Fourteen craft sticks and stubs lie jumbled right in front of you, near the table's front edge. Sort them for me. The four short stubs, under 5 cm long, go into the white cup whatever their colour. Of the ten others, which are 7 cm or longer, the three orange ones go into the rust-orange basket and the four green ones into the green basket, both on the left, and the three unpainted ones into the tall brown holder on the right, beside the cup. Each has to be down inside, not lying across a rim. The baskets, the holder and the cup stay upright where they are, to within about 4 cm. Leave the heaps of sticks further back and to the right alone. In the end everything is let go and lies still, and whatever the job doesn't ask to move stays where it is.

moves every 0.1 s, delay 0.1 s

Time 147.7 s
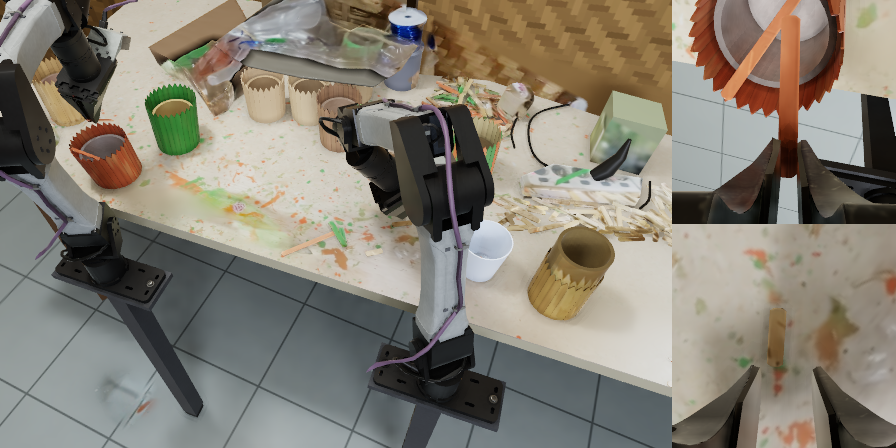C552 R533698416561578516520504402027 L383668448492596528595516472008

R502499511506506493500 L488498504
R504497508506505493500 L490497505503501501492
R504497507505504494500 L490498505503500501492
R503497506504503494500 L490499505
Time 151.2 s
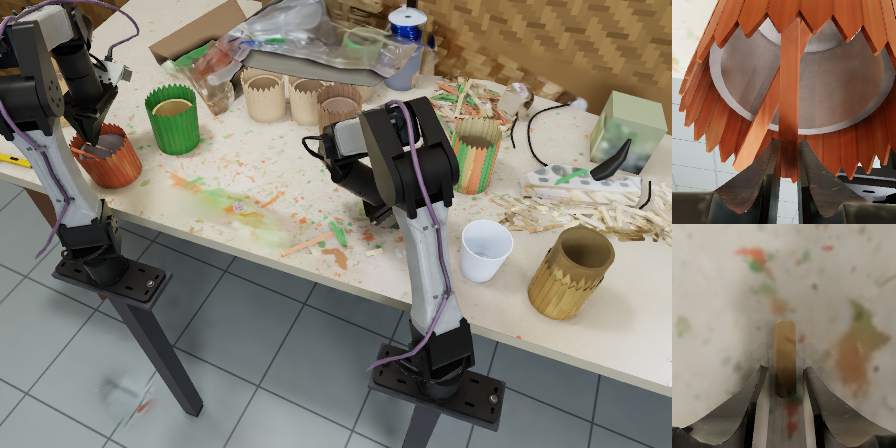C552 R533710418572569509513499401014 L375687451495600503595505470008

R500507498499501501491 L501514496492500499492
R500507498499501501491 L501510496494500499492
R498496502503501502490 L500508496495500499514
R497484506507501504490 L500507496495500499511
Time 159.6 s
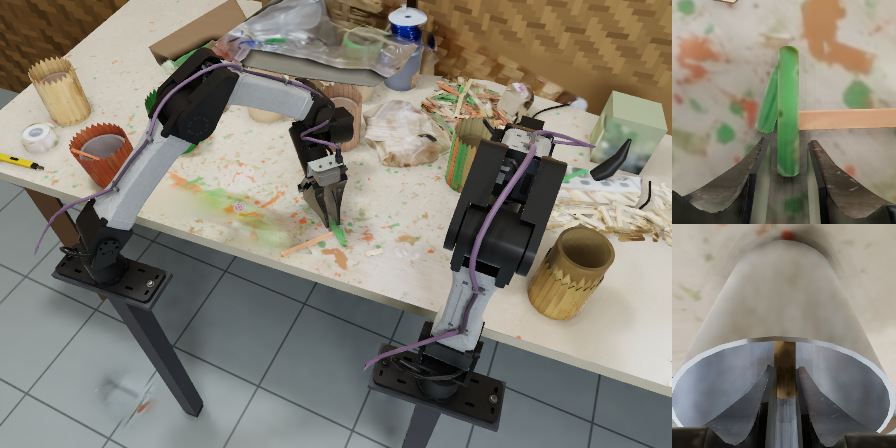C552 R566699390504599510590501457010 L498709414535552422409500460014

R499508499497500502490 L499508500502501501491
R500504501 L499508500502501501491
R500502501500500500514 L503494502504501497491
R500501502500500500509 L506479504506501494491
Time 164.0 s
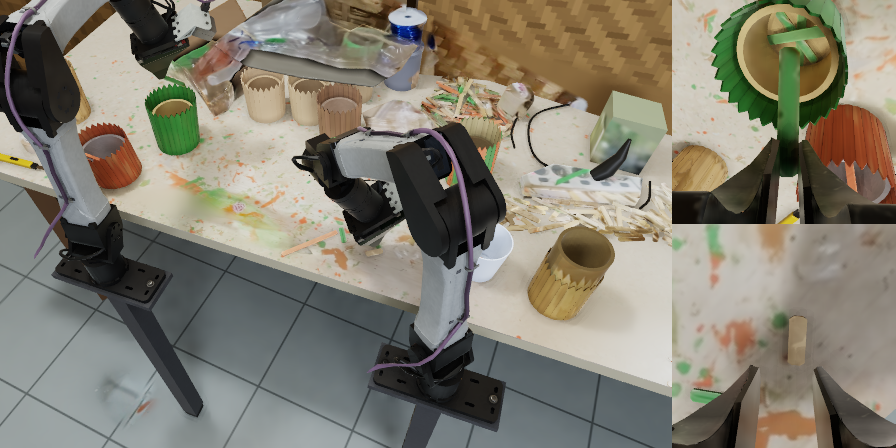C552 R518701402549584522528509404028 L414661473522594527524521405010

R498497505504503495500 L485500515507491503491
R499497504503502495500 L485501514507491502491
R499497505503502495500 L485503513507492502491
R498497505503501495500 L485503513507492502491
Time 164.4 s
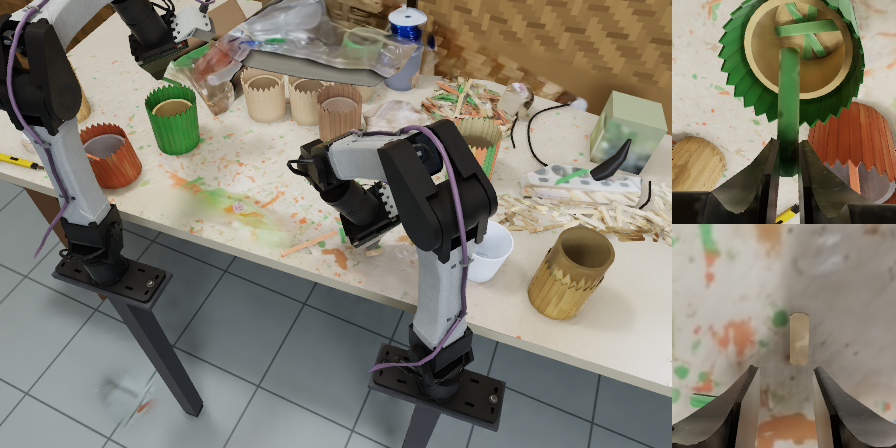C552 R517703402551584521524509403028 L412663475519594528528522406010

R498497505503501495500 L485502514507492503491
R498496505503500496500 L487499514507493502491
R499494505503500496500 L488497512507493502491
R500493505504500496500 L489496510506494501491
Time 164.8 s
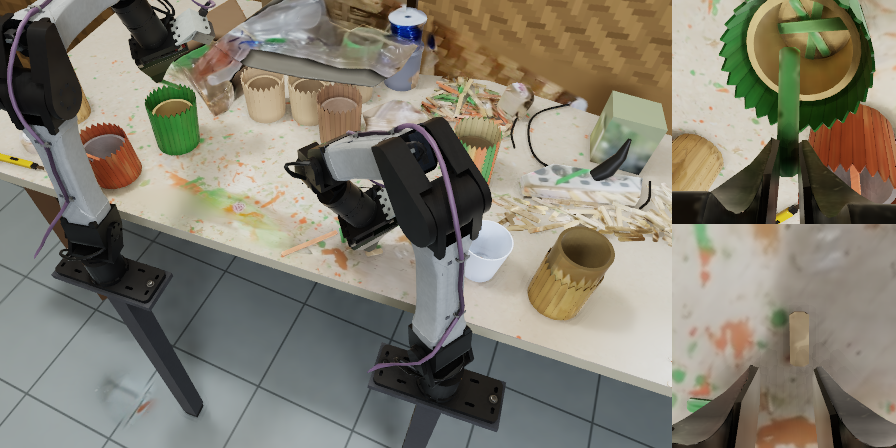C552 R517704402552583520523509403028 L410665476517594529530523407010

R500493505504500496500 L489495509506495501491
R500493505503499496500 L490495509506495501491
R500493505503499496500 L490495509506495501491
R500494503502499496500 L492495507506496501491
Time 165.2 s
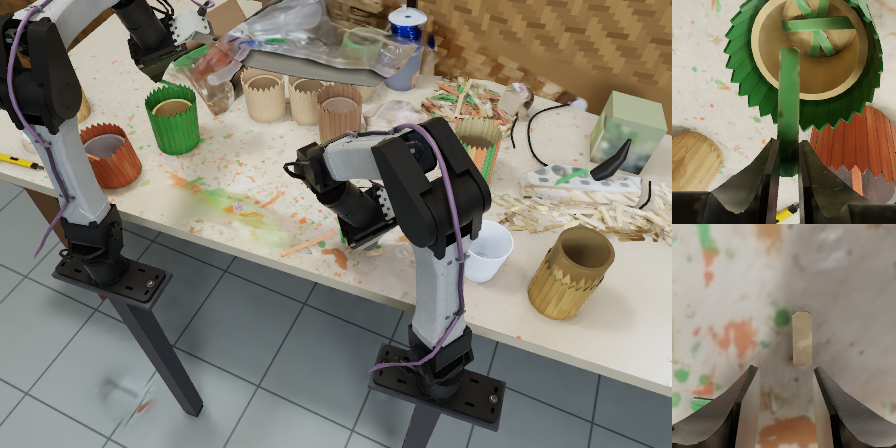C552 R516704402552583521523510403028 L409666477516594530532524408010

R502496501501500497500 L495494505504498501491
R503498498 L497493502504499500491
R503499497 L499493501503499500491
R502499498 L499493500
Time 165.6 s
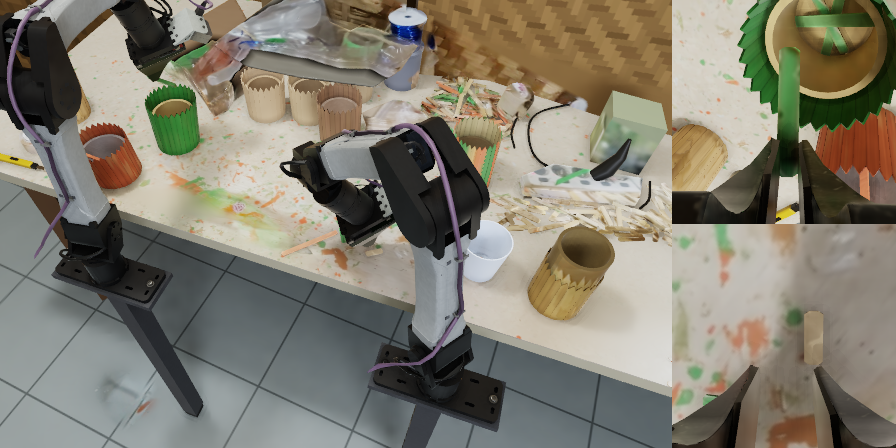C552 R516703403554581523523512403028 L408666478514594533534526410010

L500494498
L501496498
L501498499
hold
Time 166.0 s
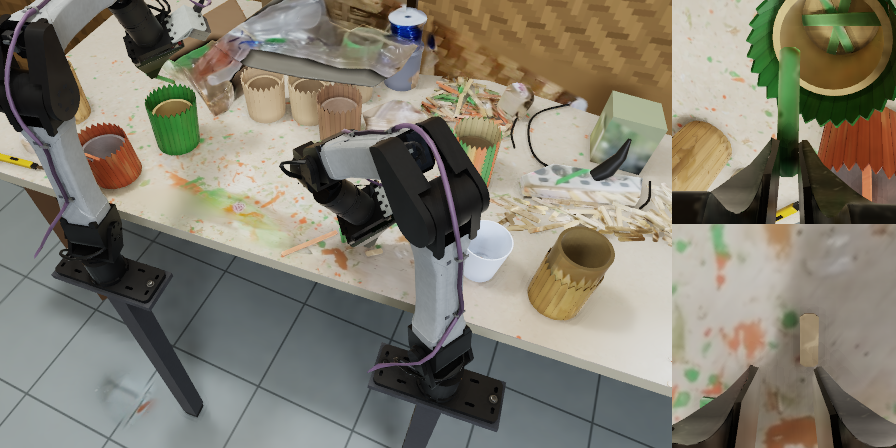C552 R517702403555581522523511403028 L408664478514593535535528411010

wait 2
R501510498497500498500 L501510501496501500491
R503519496494500496500 L501520502493501501491
R505525493492500495500 L501531503490501502491
R505525492492500495500 L501542504486501503491
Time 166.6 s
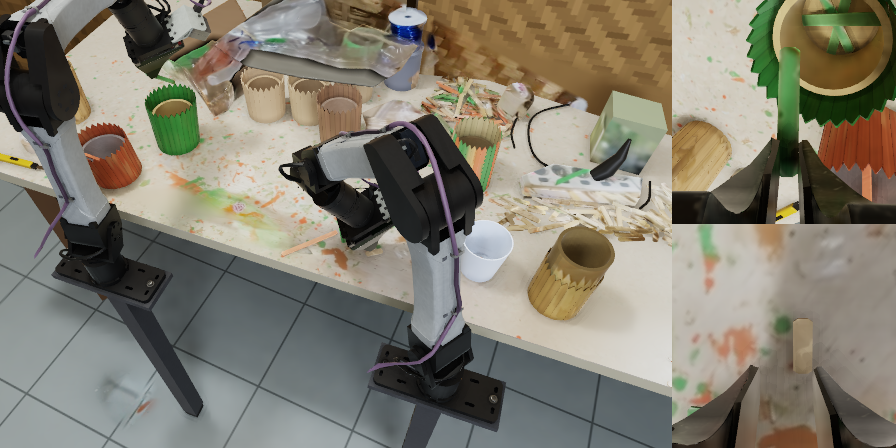C552 R517706402557580519524506403028 L408665479514593534535527410010

R504517495494500496500 L501548504485501503491
R503513496496500497500 L501549502484501503491
R501507498498500499490 L501546500485501502491
R501506498498500500490 L500544499486501502491
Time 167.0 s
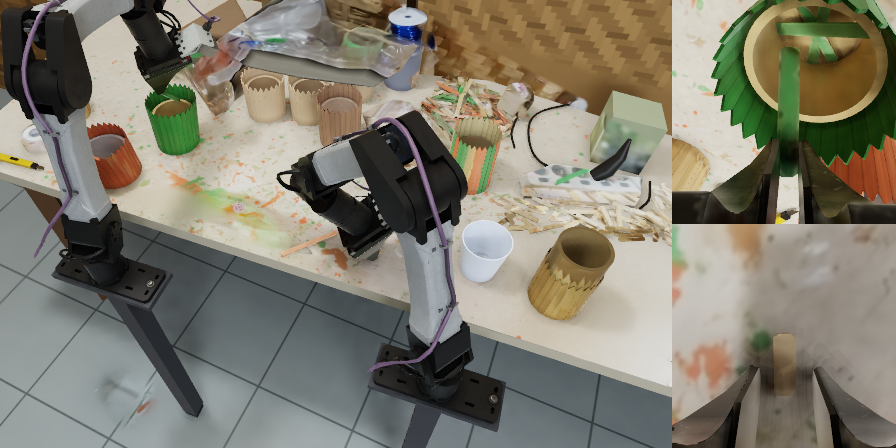C552 R518710401561578514524499403026 L408677480511597521534516407010

R501507497498500500475 L500540498487501502491
R501506497498500500481 L500537497488501502491
R500507497498500501491 L499533496489501502491
R500507497498500501491 L500530496490501502491
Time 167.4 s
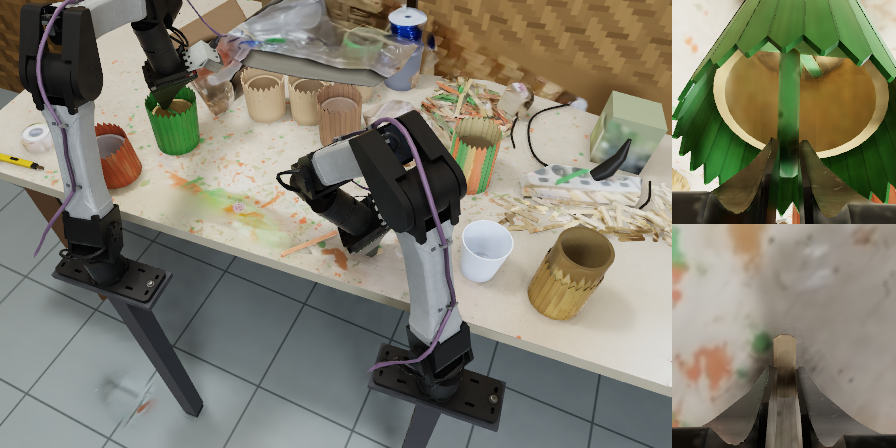C552 R519710401561578514524499403010 L408687479509599511534507406010

R497495502503500503491 L500523496492501501491
R494484506507500506491 L500518496494501501491
R494473508510499508491 L500514496495501501514
R495462510512499510491 L500514496495501501510
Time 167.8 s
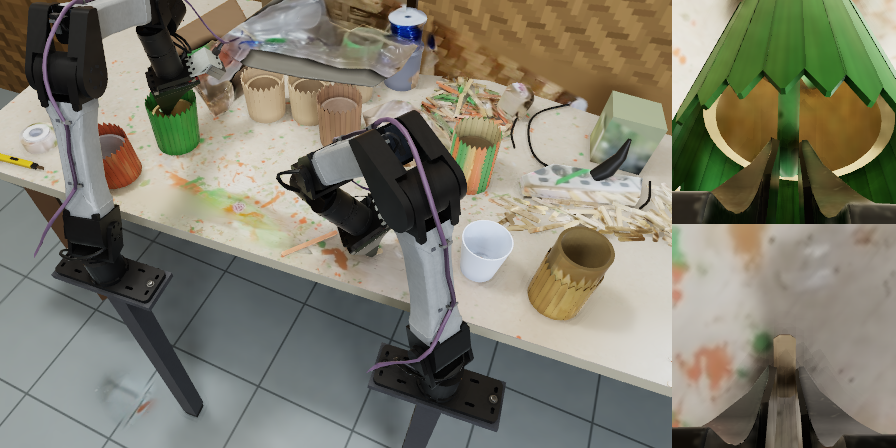C552 R518710401561578515524500403010 L408690480509599508534505406010

R504456506509493509491 L500505496497501500508
R514457501504487506491 L500495497500501500500
R523464497499483503491 L500480498505501499500
R525470497498481502491 L500466499509501498500
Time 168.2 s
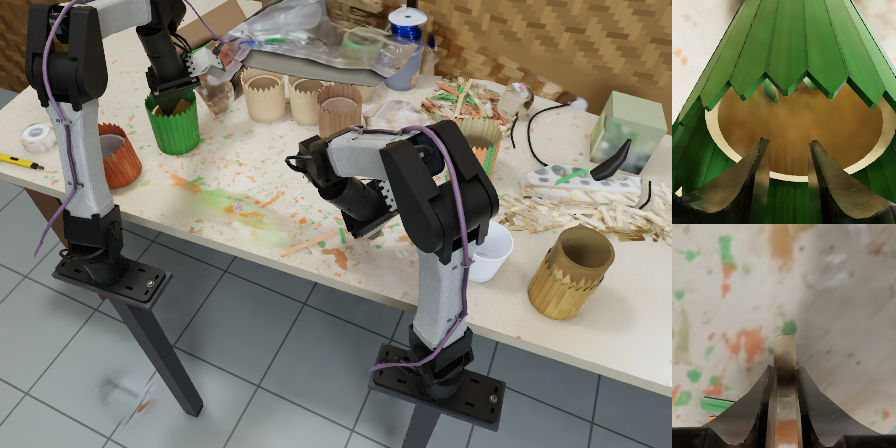C552 R520698403554581525529510405010 L408690480509599509534505406020

R518478498498483501491 L500462499510501498500
R514481498498483502491 L503457494510501497500
R512481499499482502490 L506457490509501496500
R514481499500483503491 L508458487507501495500
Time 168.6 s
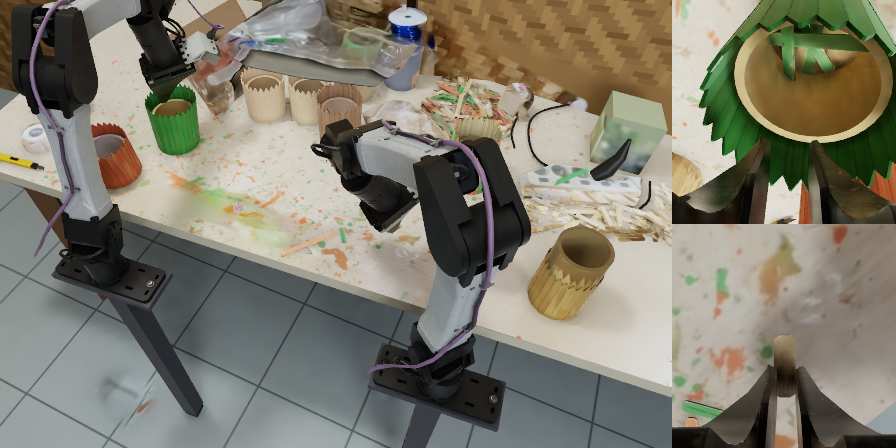C552 R527692402551581528543505410010 L408680480511597520534515407020

R517478500500481503491 L515464478504500494500
R519477501500479503490 L523471471501501492500
R521477501500477502491 L532481465499501491500
R520477500500476502491 L535490460497502490500
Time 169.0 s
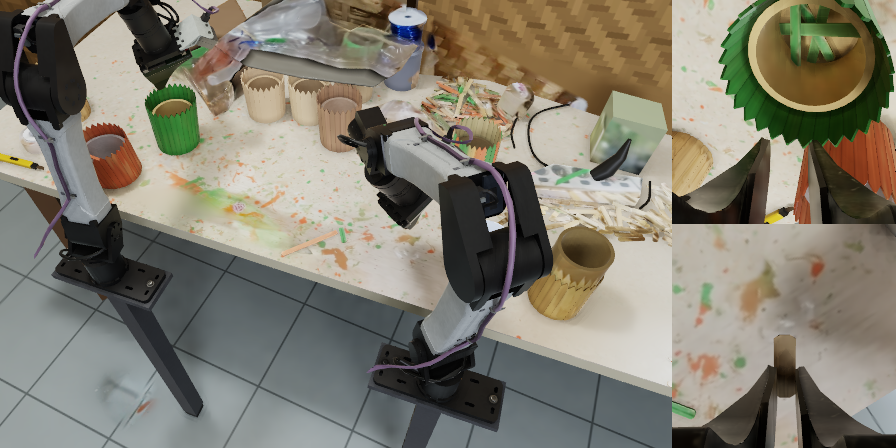C552 R535687400546583532555502417010 L411669477515595528535522409020

R519478501500475501491 L535499458496501489500
R519480502500474501490 L534502460496501489500
R520481502501474501490 L534502463498500488500
R520482502502474501491 L536501467500500487500
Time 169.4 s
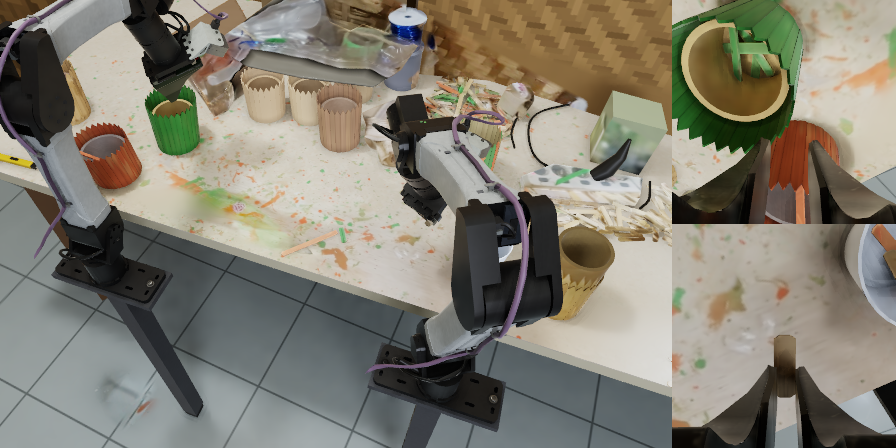C552 R544682398540585535569497428010 L420669465521594525535516408020

R520482503503473501491 L537502470501500487500
R519482504503473501491 L538502473502500486500
R520484505504473500491 L538503474502499486500
R520485506505473500491 L537504474502499486500
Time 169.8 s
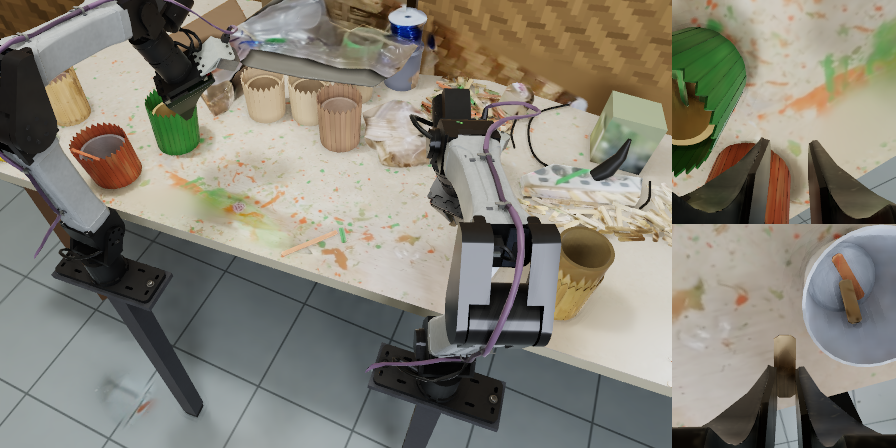C552 R553679395532587536581494442010 L429671454529592525536513408020

R521486508507473499491 L538504475502499485504
R522488509508473499491 L538504475502499485500
R521494510509474498490 L538505475502499485500
R519499511509475498491 L538505475503499485500
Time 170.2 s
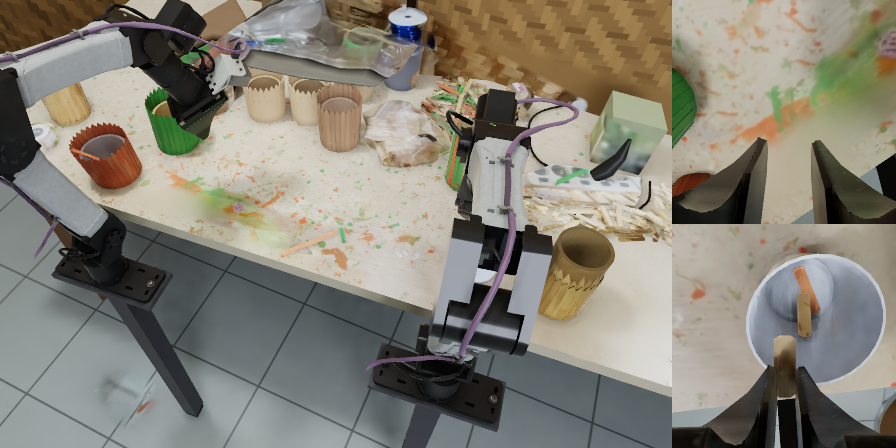C552 R562679393525589538591492458010 L437675444538589526537511408023

R514505512509476498491 L538505476503499485500
R511506514510478497491 L537504477503498485500
R505502516510483497491 L537504480503497485500
R502497517510488498491 L536505480504497485500
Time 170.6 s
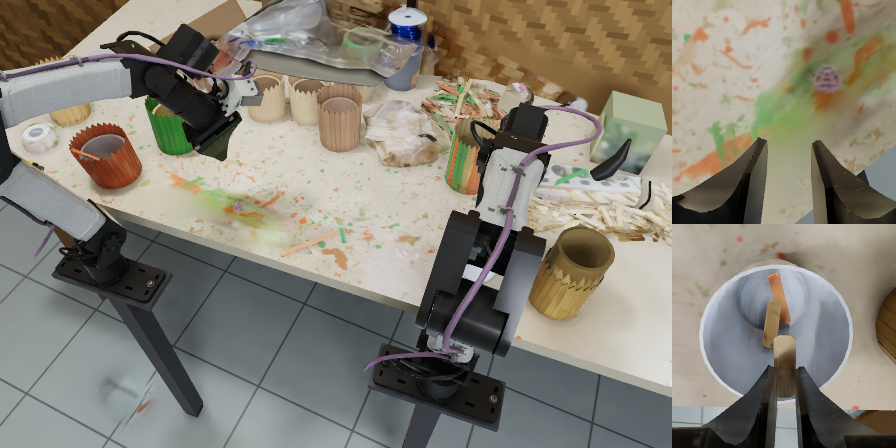C552 R567684391518590540596492474010 L447679434547585525537507407023

R501492518510492498491 L535505481504496485500
R501491517510494499491 L535505481504496485500
R501492515510496499491 L536504482505495485500
R501491515510496499491 L536504482505495484500
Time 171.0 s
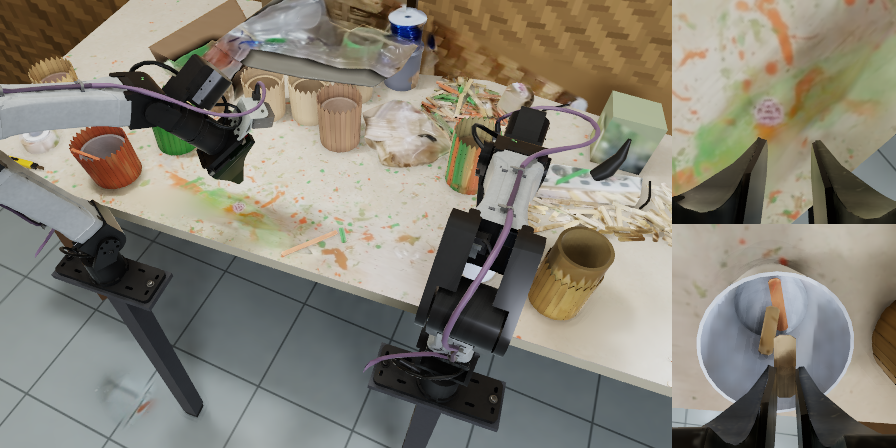C552 R567685392516589542598492480010 L455684424555580525538504407023

R501492512508497499491 L536505483505495484505
R501492509507498499490 L536504484505495484505
R501493506505499499490 L537504484504495484500
R501495503503500499490 L538505483504495484500
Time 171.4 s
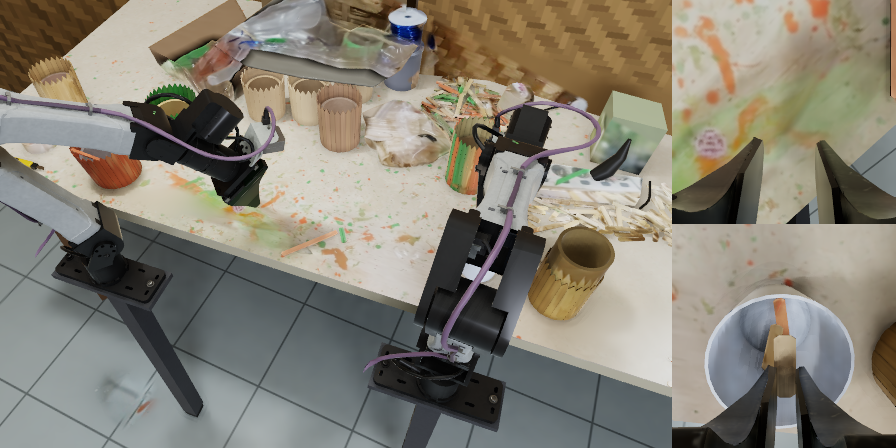C552 R567683395515587548598493482010 L463690416561574527538502408027

R500498501 L537509483503494485500
L535511483503495485500
L528503492503495487500
L527501494503495487500
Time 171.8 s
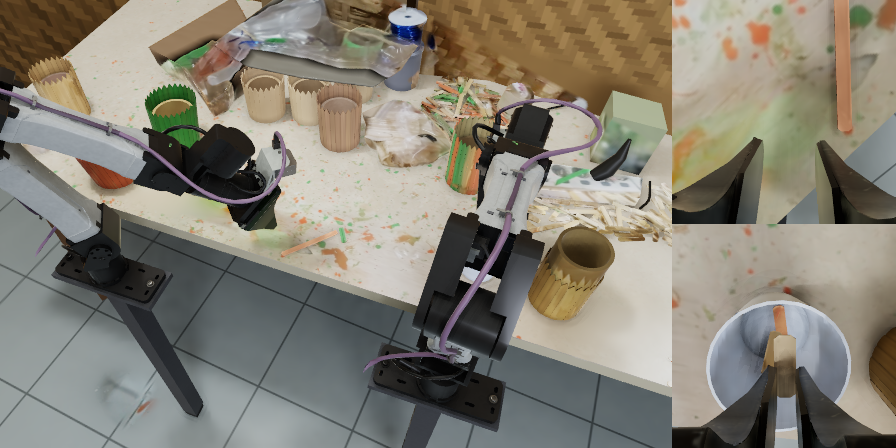C552 R567682396515586550598493482010 L471696408566569529539501408027

L526499495503495487500
L524504491502497489500
L519503493502497491500
L518500496502497491500
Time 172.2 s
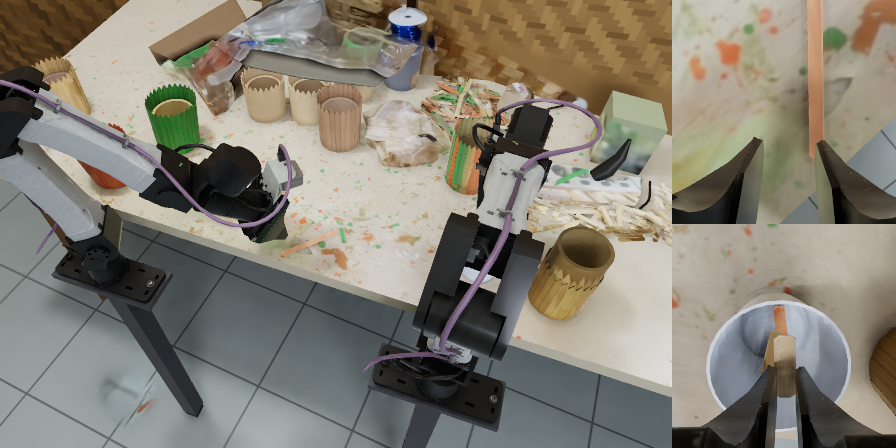C552 R567682396515586550598493482010 L475700405569565532542500409027

L516499497502498492500
L514500496502498493500
L512501496501499494500
L512501495501499494500
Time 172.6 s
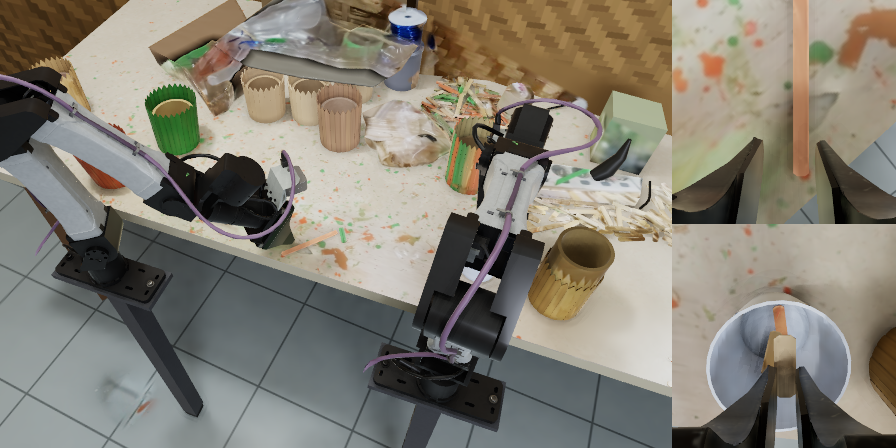C552 R567682396515586550598493482010 L478701403571562533543499410027

L511502496501499494500
L510502496501499495500
L508500497501499495500
L508497498501499495500
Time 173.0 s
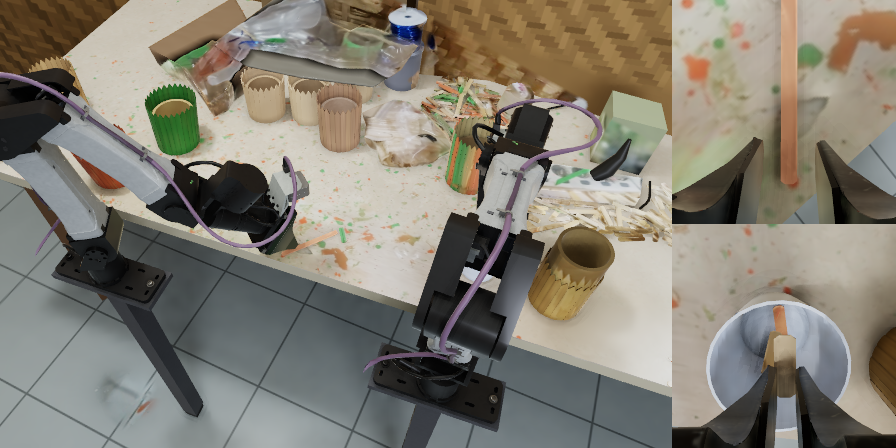C552 R567682396515586550598493482010 L480703402572561533543498410027

L507496499501499496500
L506497499501499497500
L505498499501500497500
L505498499501500497500
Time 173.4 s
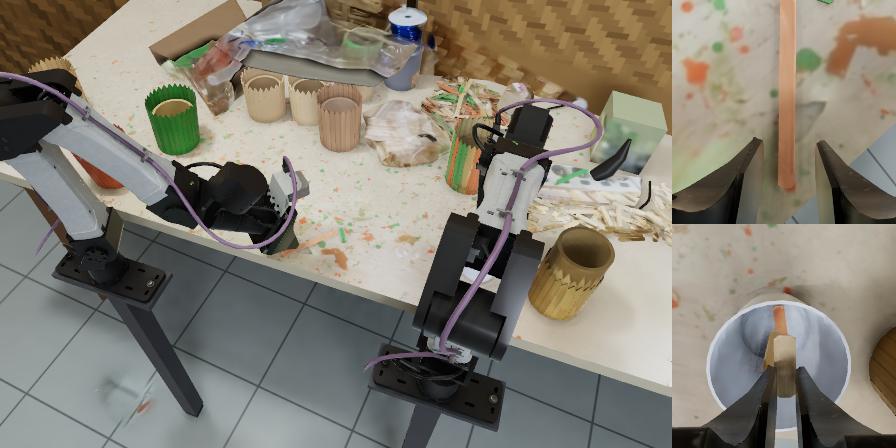C552 R567682396515586550598493482010 L480703402573560534544498410027

L505498499
L503499499
hold
hold
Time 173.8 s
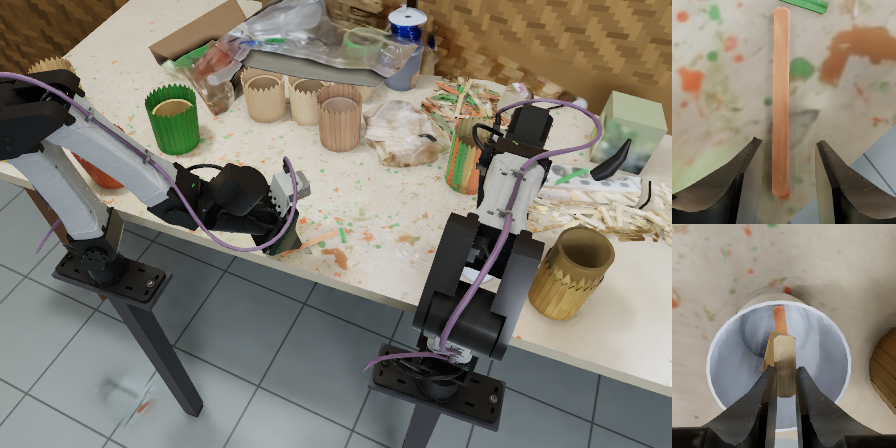C552 R567682396515586550598493482010 L482702402574558534544497410027

hold
hold
R500511498496500502490 L497510501500500504500
R499522498491500504490 L494519501500500507500
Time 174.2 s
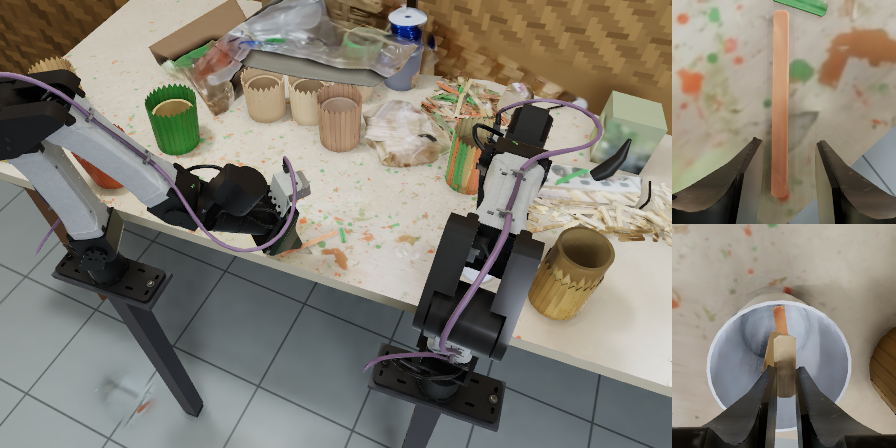C552 R567682396515586550598493482010 L482702402574557535544497410027

R498534496486500507490 L492525501499500509500
R497543494482500508490 L492524501499500509500
R497540492484500508490 L494517501500500506500
R496535492486500507490 L496511501500500504500
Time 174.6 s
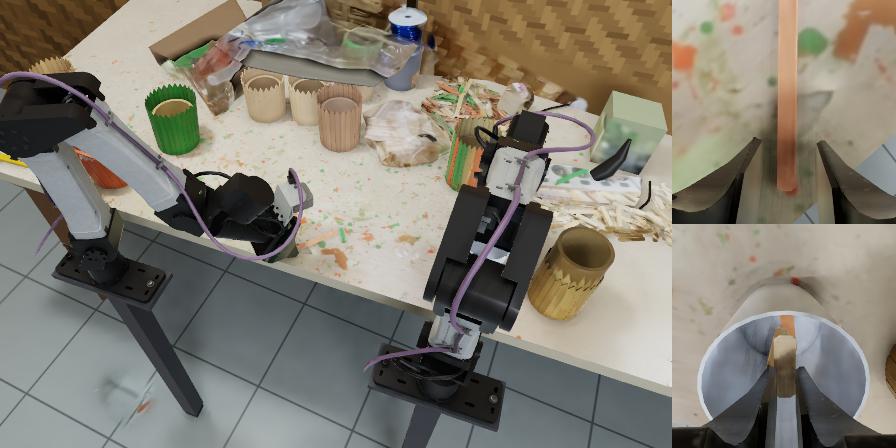C552 R567692395510592538598497483010 L480709402569563534544501410027

R496528492488500506490 L495509501500500504491
R497525493489500505490 L494509501500500504491
R497518494492500503490 L492509501500500505476
R498512496495500502490 L492509501500500505481
